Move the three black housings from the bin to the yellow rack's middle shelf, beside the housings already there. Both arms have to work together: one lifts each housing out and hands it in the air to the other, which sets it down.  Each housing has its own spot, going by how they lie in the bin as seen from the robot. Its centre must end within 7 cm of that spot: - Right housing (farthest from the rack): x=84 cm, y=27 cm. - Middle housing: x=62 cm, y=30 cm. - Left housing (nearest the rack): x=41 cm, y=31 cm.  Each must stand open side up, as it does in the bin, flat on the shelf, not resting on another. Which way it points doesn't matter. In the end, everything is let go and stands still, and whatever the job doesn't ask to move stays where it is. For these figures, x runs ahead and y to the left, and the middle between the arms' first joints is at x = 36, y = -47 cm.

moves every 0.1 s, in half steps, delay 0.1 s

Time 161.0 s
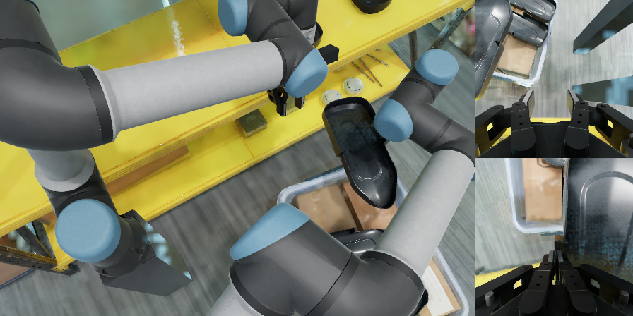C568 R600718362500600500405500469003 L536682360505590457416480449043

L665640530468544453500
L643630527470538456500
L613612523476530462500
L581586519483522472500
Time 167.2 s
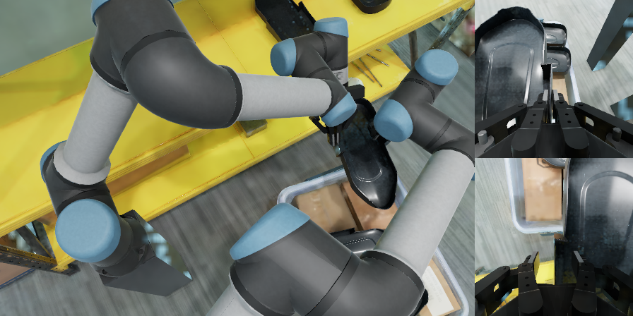C568 R600718362500600500405500469042 L567717356515577437403499476004

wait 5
R500488500
R500476500
R500464500
R500454500
R500456500
R501454501
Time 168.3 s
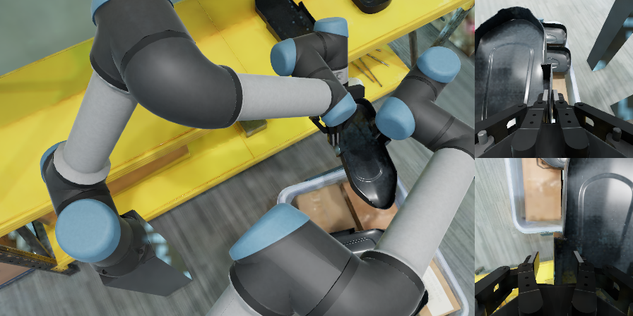C568 R600716362500600500405500469042 L567717356515577437403499476004

R501450501
R501448501
R501444501
R500442500
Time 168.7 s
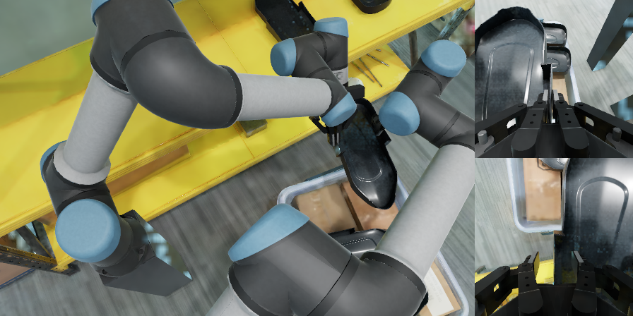C568 R600711362500600500405500469042 L567717356515577437403499476004

R500440500
R500450500
R500462500
R500474500
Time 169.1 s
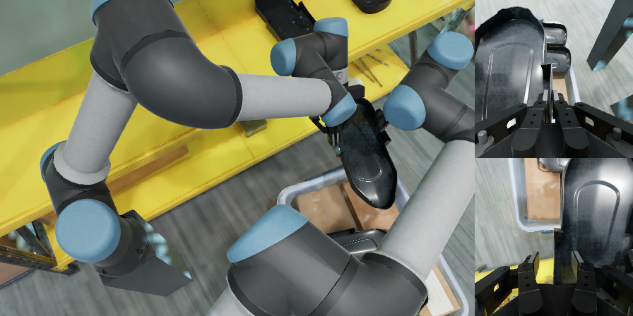C568 R600706362500600500405500469042 L567717356515577437403499476004

R500482500
R501486501
R501490501
R501492501
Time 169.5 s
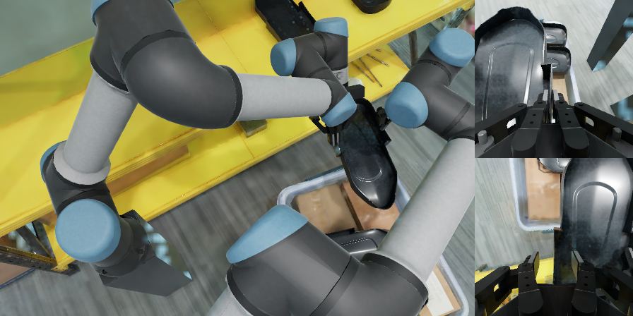C568 R600704362500600500405500469042 L567717356515577437403499476004

hold
hold
hold
hold
